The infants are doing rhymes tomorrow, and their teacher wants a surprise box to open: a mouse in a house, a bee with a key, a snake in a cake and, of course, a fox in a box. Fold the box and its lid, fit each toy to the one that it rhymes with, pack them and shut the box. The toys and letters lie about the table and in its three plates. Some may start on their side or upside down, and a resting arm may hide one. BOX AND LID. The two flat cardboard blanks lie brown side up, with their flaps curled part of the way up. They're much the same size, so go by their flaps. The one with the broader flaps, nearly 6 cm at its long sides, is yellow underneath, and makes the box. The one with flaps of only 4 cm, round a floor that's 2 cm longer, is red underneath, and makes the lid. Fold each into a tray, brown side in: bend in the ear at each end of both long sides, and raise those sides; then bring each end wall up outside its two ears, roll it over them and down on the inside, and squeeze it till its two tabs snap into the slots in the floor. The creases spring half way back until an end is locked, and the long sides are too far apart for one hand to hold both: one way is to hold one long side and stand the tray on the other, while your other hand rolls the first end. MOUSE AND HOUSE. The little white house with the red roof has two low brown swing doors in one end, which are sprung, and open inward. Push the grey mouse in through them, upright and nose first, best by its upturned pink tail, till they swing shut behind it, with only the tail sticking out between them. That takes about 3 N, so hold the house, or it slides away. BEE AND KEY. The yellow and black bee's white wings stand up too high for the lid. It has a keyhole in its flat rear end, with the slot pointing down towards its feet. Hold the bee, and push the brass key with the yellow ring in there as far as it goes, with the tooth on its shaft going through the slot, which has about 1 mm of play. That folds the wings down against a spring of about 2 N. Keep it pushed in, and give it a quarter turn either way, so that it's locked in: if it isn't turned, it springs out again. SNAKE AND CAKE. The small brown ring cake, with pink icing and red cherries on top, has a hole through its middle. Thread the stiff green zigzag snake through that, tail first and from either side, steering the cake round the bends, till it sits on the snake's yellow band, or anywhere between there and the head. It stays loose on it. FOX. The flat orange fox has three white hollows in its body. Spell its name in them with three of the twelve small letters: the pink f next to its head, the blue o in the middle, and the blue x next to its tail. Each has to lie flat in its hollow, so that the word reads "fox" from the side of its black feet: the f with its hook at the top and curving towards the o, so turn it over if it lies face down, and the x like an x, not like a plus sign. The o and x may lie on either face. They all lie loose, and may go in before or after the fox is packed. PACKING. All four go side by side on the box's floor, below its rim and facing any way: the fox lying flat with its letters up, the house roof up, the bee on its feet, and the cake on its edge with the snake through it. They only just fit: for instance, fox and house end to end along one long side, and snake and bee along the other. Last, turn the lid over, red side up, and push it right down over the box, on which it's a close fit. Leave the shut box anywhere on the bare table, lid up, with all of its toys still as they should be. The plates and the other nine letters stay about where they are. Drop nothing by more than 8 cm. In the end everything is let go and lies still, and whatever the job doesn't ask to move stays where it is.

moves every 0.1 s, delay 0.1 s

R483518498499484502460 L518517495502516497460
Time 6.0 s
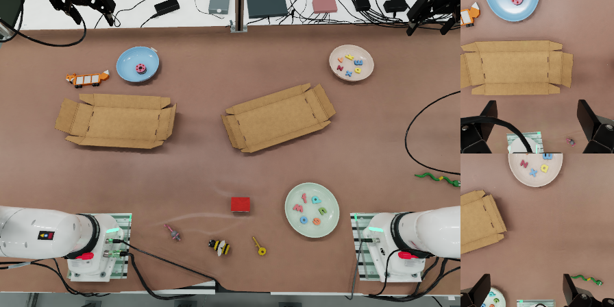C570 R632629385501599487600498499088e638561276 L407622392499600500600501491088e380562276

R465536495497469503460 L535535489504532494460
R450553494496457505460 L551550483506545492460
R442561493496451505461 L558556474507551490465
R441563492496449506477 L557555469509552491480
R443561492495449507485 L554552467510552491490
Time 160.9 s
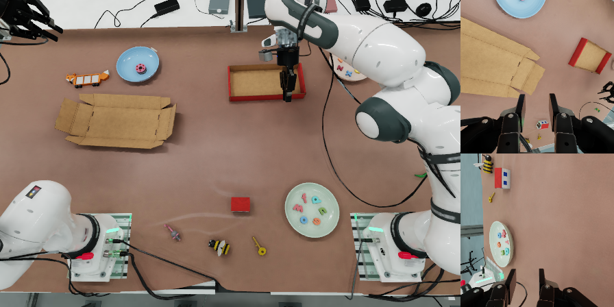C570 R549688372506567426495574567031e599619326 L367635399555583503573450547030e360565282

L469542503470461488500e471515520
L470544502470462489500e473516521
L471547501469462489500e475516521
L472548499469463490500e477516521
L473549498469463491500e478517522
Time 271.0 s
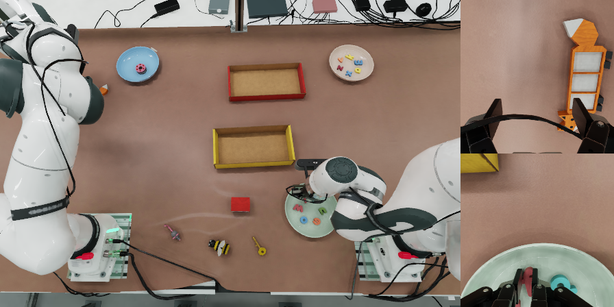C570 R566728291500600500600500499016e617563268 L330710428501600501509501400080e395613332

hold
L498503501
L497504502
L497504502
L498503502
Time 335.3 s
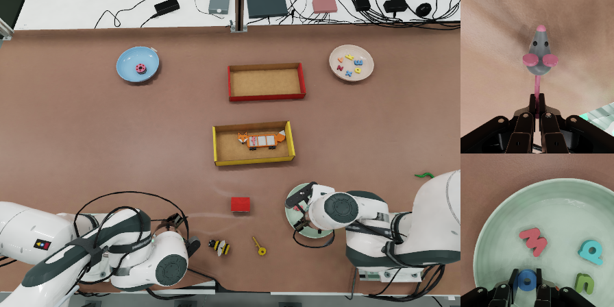C570 R565727269502600500585498553025e619562262 L435721267468589533429500429006e385573213

R495438502500502503490 L513467503503486494494
R495426503500503503490 L519476508505481492494
R484431522501506503490 L524483508506475490494
R474442542502509503490 L528488505504471489494
R465465562504511502490 L535490504503463486494
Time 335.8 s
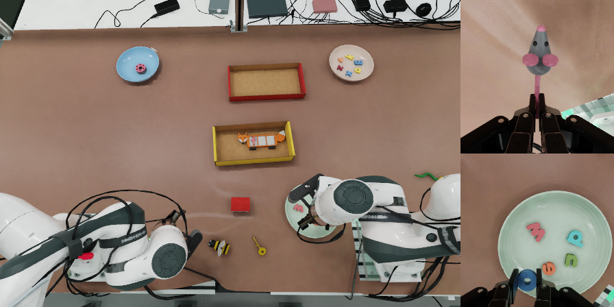C570 R563704270502600496586500551025e648561270 L438712265470592524445503417006e376571216

R460486575504512500490 L541491504502456483494
R459500583505512498490 L544492504501450485494
R460508587505513496490 L545493505500448487494
R459512588505513495490 L545495504498447489494
R458513589505513495490 L545496501496446489494
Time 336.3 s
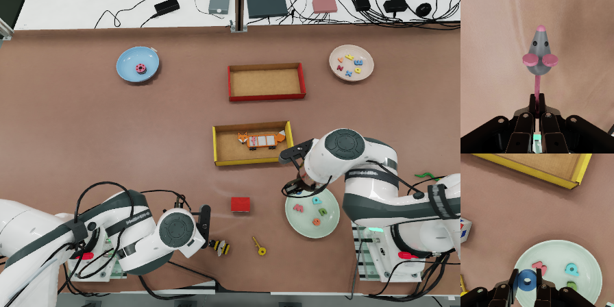C570 R552695291497600495592505538025e649561272 L449711266477597509493508401006e382571216

R458513590505513495490 L543497497493446492494
R459512591506513495490 L542498494491446494494
R461511591506514495490 L542498492488446497494
R463511591506514494490 L543498491486446498494
R464517588505514494490 L543497490484446499494
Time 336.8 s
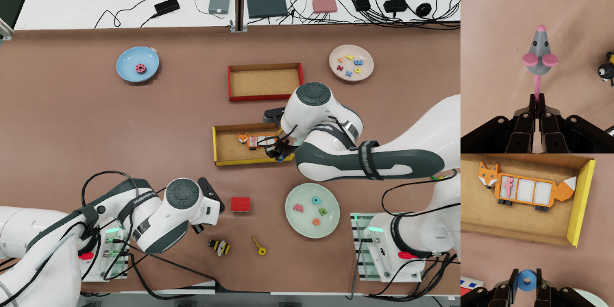C570 R538696323496600495598505518025e622562271 L463710269489599490563499422006e394571219

R465524586504513494490 L543497490483446500494e529494533
R473547563504508494490 L542497489482447503494e530496534
R481569539504504494490 L541496488480448506494
R488577518503501494490 L542497488478449507494
R491574510504500495490 L542497490478449507494
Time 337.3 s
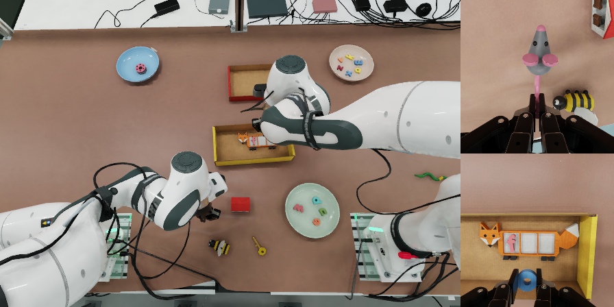C570 R531704345497600497600503505025e599571274 L474711268500595469598493481006e404570229

R492556508504500496490 L535517492483461506494
R492540509503500498490 L527536492488473504494
R492525509 L518540492492485503494
R492516509 L512540497497492504494
R493512508 L509533501499497503494
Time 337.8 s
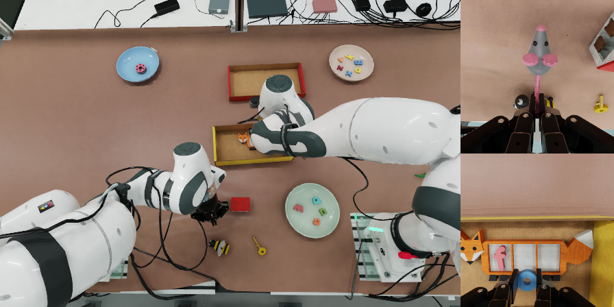C570 R530720346500600497600500504025e589579276 L482717266513588454597498523006e415573236

R494512507503499499490 L509528502
R494513506503499499490 L509521502
R495513505503499499490 L509516502
R496513505 L509512501
R497511505 L509510500
